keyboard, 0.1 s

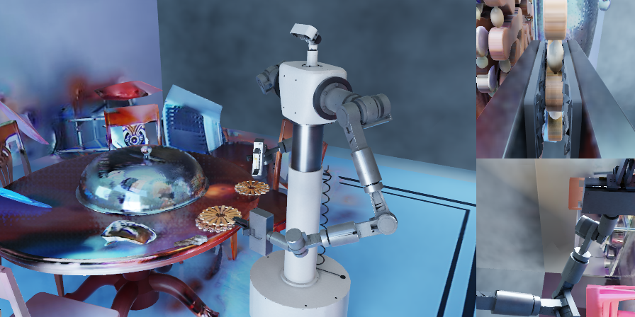R 80 721 1898, -15 -7 -99, -4 100 -6, 93. L -7 837 1566, -72 0 69, 0 -100 0, 6. Camera 882, 0 34 94, 100 0 0

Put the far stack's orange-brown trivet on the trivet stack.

R> d4 f4 w15 e4 L> x6
